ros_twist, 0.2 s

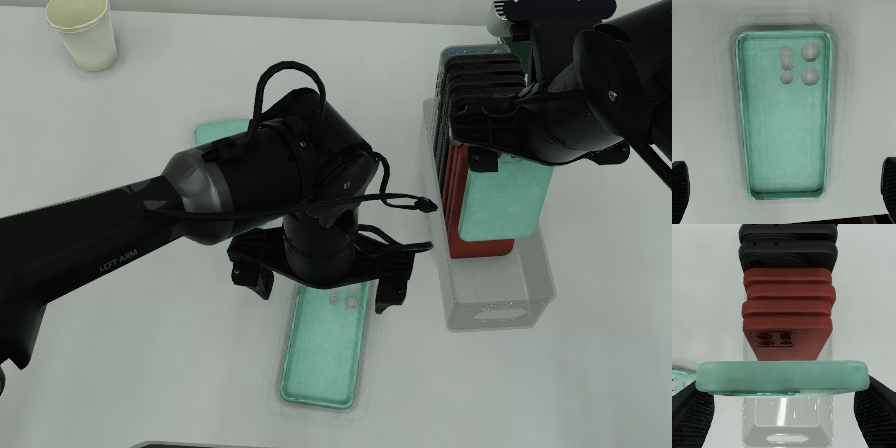R 380 -155 221, 41 7 -91, 15 -99 -1, 73. L 290 4 100, 1 -1 -100, -6 -100 1, 99. Camera 20 -28 691, 50 4 -86, 8 -100 0

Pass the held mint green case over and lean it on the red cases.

right_twist: {linear: {x: 0.012, y: 0.000, z: -0.099}, angular: {x: 0.00, y: 0.00, z: 0.00}}
right_gripper: {position: 0.062}
left_twist: {linear: {x: -0.005, y: -0.002, z: -0.062}, angular: {x: 0.00, y: 0.00, z: 0.00}}
left_gripper: {position: 0.100}
